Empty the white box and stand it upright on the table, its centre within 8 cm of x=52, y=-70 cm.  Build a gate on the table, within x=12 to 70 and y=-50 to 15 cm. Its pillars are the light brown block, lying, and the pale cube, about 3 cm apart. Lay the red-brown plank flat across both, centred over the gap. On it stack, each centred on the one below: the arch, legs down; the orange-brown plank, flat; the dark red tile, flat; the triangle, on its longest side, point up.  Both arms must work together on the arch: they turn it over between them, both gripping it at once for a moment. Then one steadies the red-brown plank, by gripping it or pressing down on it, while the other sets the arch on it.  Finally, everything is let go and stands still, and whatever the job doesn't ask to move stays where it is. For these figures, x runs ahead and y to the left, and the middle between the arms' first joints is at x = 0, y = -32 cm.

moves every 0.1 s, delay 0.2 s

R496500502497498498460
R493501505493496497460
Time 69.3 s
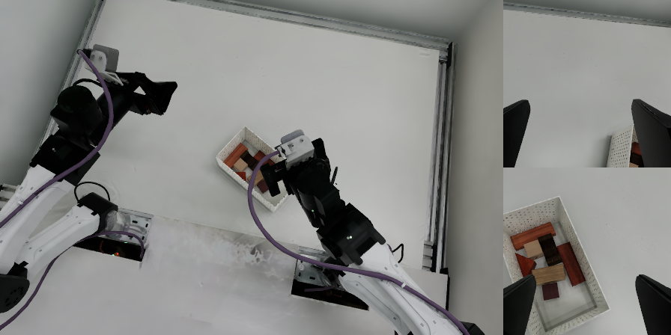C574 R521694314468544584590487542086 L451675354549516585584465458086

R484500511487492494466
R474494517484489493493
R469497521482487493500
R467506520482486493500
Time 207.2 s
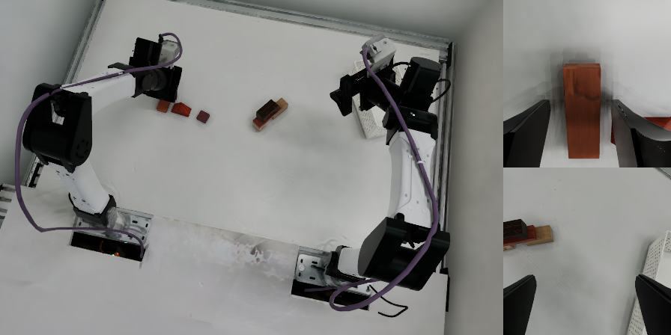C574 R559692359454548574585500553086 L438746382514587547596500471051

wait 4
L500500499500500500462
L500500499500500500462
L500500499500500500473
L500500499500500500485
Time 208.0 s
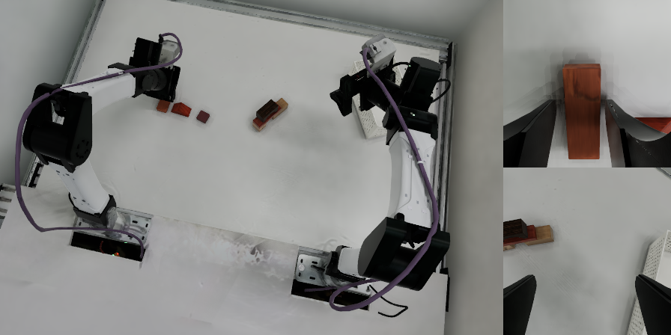C574 R559692359454548574585501553086 L438746382514587547596500471034

L500500499500500500485
L500500499500500500485
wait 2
L500488499
L500476499
L502453499
L504430500
L519412502503504499490
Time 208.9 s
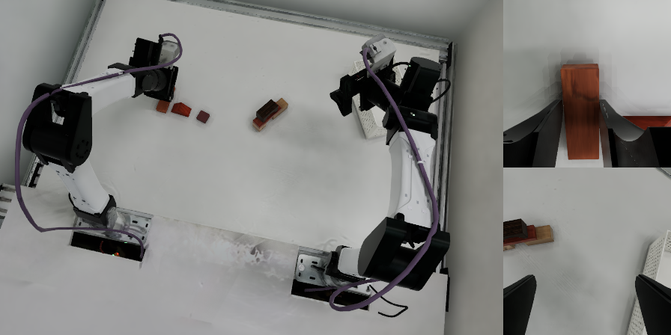C574 R559692359454548574585501553086 L438746381514588545596500471029

L519425504505504499490
L528432495503506499490
L536457485499508501490
L544467483498509501490
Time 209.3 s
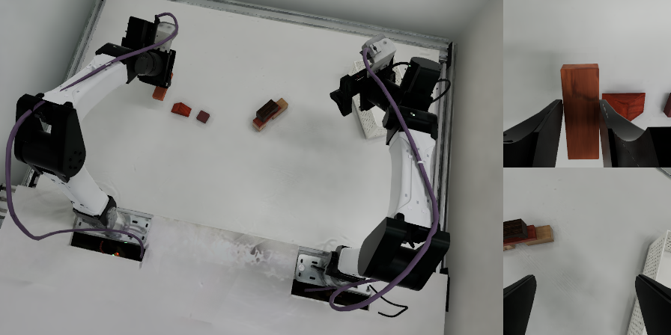C574 R559692359454548574585501553086 L441727383516587547595500469028

L549473485500509500490
L536480490500505500490
L535486492501504500490
L537490494501503500490
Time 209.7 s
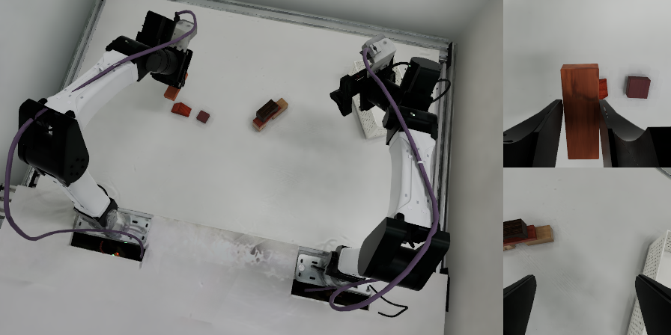C574 R559692359454548574585501553086 L455719377522587543590500456028

L545491493501505500490
L540490495501504499490
L540488496502504499490
L539488496502504499490
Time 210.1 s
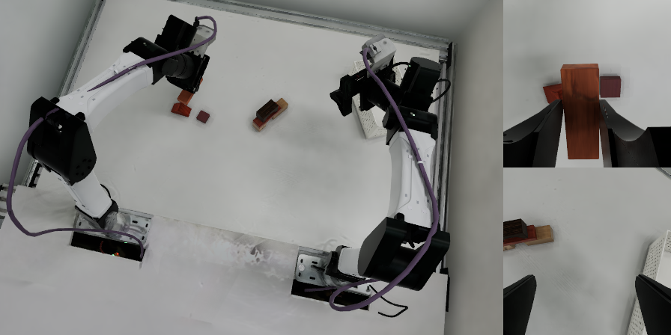C574 R559692359454548574585501553086 L466720374524588541587500450028

L546487495502505499490
L540488495502504499490
L540489493501504499490
L540489493501504499490
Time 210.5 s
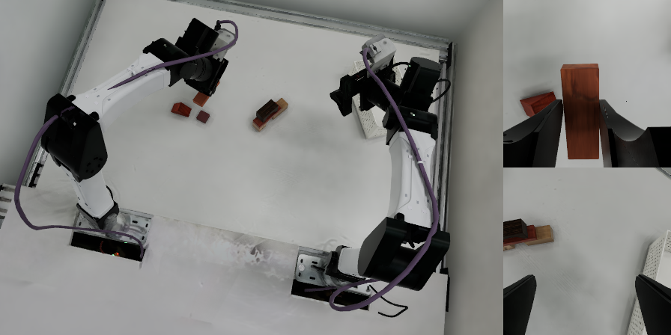C574 R559692359454548574585501553086 L478719372527588539583500444028

L546489493502505499490
L539489494502504499490
L539490491501505499490
L540489492501504499490
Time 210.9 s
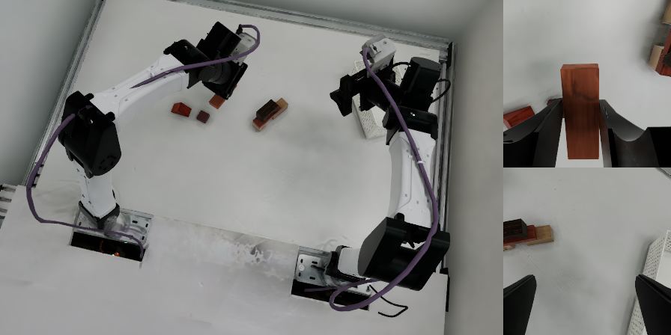C574 R559692359454548574585501553086 L489720370530588538579500438028

L547488492501505499490
L539490492501504499490
L536491489501505500490
L530492490501504500490
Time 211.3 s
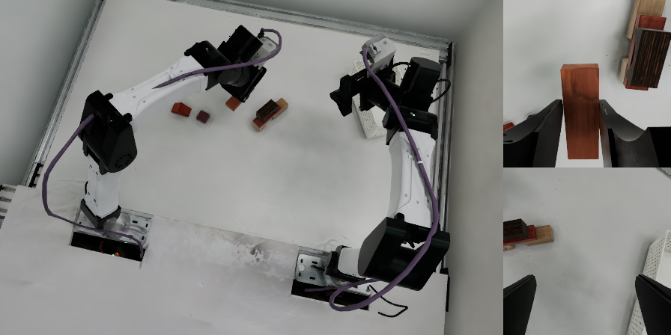C574 R559692359454548574585501553086 L501719368533587536574500433028

L531490493501504499490
L530490492501504499490
L524491492501504500490
L518494493
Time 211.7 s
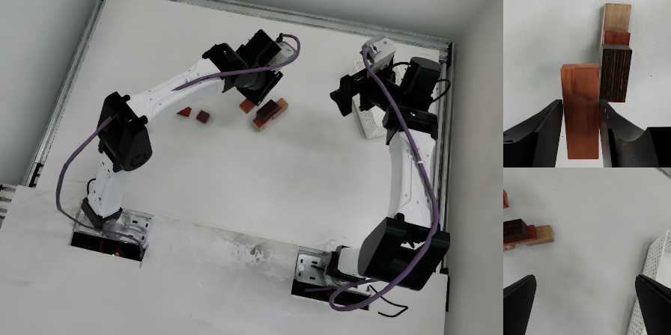C574 R559692359454548574585501553086 L509720366534588534571500429028

L513497494
L511499495501502499490
L511500496
L512501496
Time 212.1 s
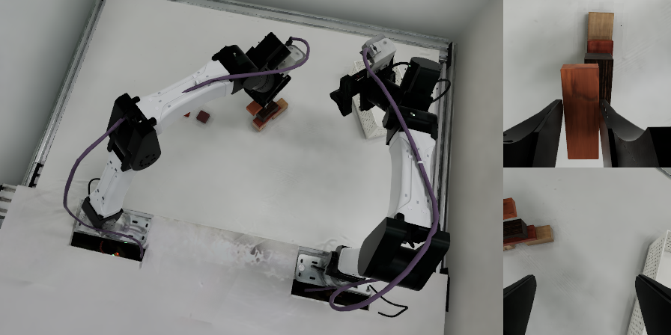C574 R559692359454548574585501553086 L512721365534588533569500428028

L513503496501502499490
L514505495501503499490
L512504495
L511499496502502498490
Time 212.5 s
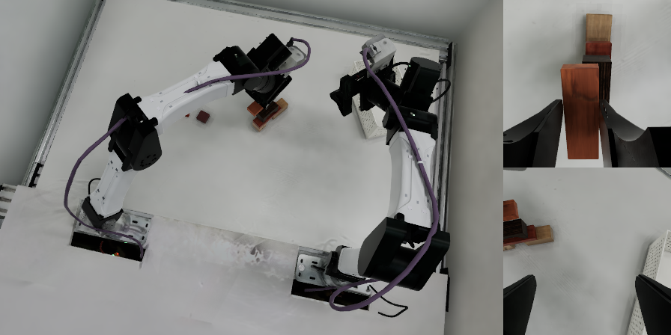C574 R559692359454548574585501553086 L513722365534588533569500428028

L510496497502502498490
L509496497
L509494496
L509494496
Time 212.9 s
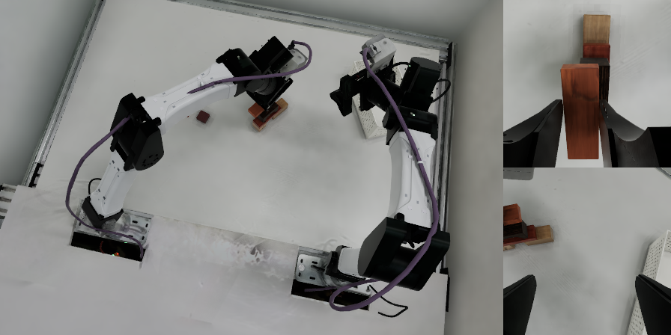C574 R559692359454548574585501553086 L513724365534588532569500427028

L509494497
L507495499
L504495502
L502495504
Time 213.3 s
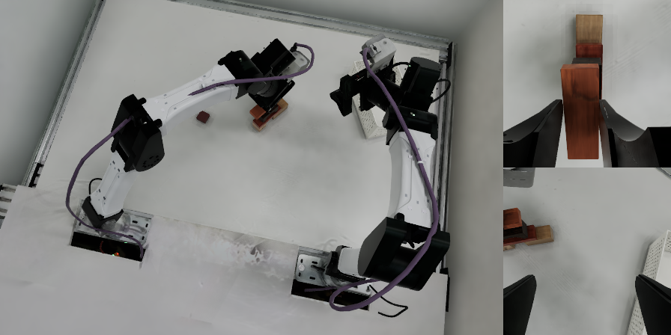C574 R559692359454548574585501553086 L515723363535588532567500426028

L502495504
L501496503
L500498502
hold
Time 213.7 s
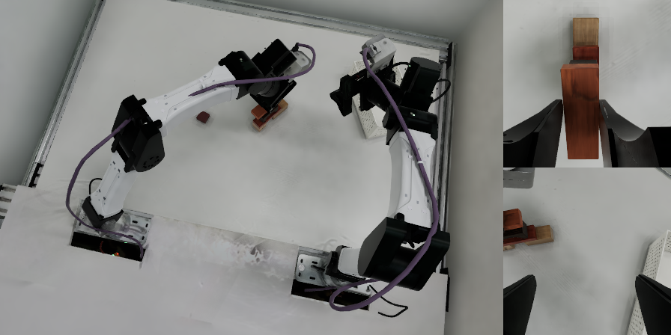C574 R559692359454548574585501553086 L516722363536587533567500426028

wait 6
L501505501
L502509500499500501490
L503512500
L502510500
L503508501
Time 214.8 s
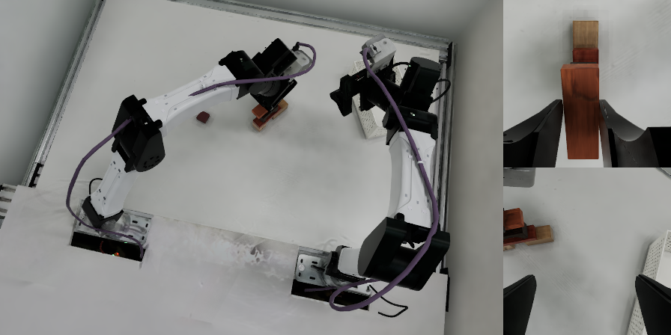C574 R559692359454548574585501553086 L516724363536588532567500426028

L503507501500499500490
L502509501
L502510500
L501509499
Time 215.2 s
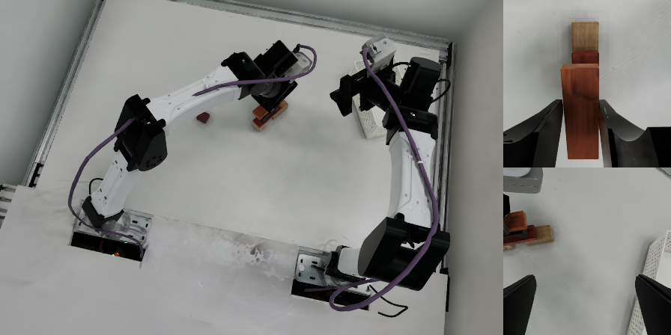C574 R559692359454548574585501553086 L517725364535588532567500426028

L500509499
L500508498
L499508497
L498509497
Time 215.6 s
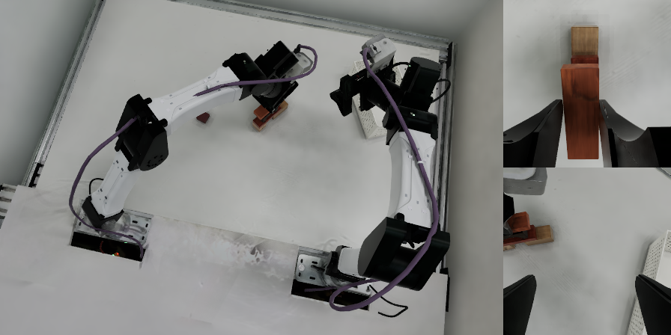C574 R559692359454548574585501553086 L517726364536587533567500426028

L497509497
L497509496
L497509496
L497507497
L499503498
